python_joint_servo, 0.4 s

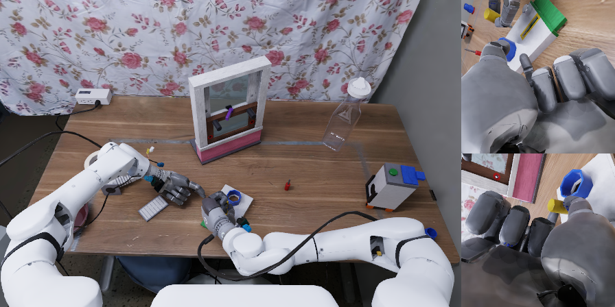R joints -3 -40 -103 -127 -109 -4 62, 432 20 79, 76 -41 -51, -48 -88 -1, 13, tips -34 -156 230, -33 -178 232, -13 -144 135, 8 -147 132, 29 -154 129. L joints 7 47 65 -75 -45 46 -47, 474 100 71, -55 -83 -8, 13 1 -99, 21, tips -58 150 223, -58 179 224, -25 147 126, -5 153 128, 13 161 121. Camera -9 17 968, 59 -1 -81, 1 -100 2
right.servo_j([-0.060, -0.701, -1.806, -2.211, -1.903, -0.077, 1.081])
right.gripper.move(0.013)
right.move_thumb(-0.034, -0.156, 0.230)
right.move_index(-0.033, -0.178, 0.232)
right.move_middle(-0.013, -0.144, 0.135)
right.move_ring(0.008, -0.147, 0.132)
right.move_little(0.029, -0.154, 0.129)
left.servo_j([0.114, 0.817, 1.129, -1.310, -0.787, 0.809, -0.827])
left.gripper.move(0.021)
left.move_thumb(-0.058, 0.150, 0.223)
left.move_index(-0.058, 0.179, 0.224)
left.move_middle(-0.025, 0.147, 0.126)
left.move_ring(-0.005, 0.153, 0.128)
left.move_little(0.013, 0.161, 0.121)

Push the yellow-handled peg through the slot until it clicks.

right.servo_j([-0.089, -0.690, -1.800, -2.168, -1.930, -0.084, 1.054])
right.gripper.move(0.000)
right.move_thumb(-0.035, -0.156, 0.230)
right.move_index(-0.033, -0.177, 0.231)
right.move_middle(-0.013, -0.144, 0.134)
left.gripper.move(0.023)
